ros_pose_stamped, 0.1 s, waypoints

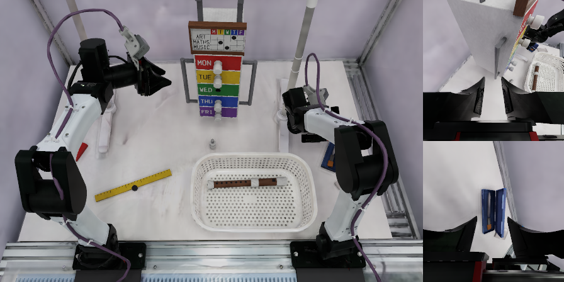R 350 -362 75, 35 -72 -60, -34 -70 63, 75. L 433 145 282, 46 -87 -20, -89 -47 0, 38. Camera -175 0 944, 51 2 -86, 0 -100 -2
right_pose: {position: {x: 0.3496, y: -0.3623, z: 0.0747}, orientation: {x: 0.891, y: -0.092, z: 0.234, w: 0.379}}
right_gripper: {position: 0.0746}
left_pose: {position: {x: 0.4330, y: 0.1445, z: 0.2823}, orientation: {x: 0.663, y: -0.399, z: 0.542, w: 0.329}}
left_gripper: {position: 0.0381}

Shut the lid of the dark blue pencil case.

right_pose: {position: {x: 0.3489, y: -0.3640, z: 0.0765}, orientation: {x: 0.888, y: -0.091, z: 0.231, w: 0.387}}
right_gripper: {position: 0.0750}
left_pose: {position: {x: 0.4330, y: 0.1448, z: 0.2826}, orientation: {x: 0.663, y: -0.398, z: 0.544, w: 0.326}}
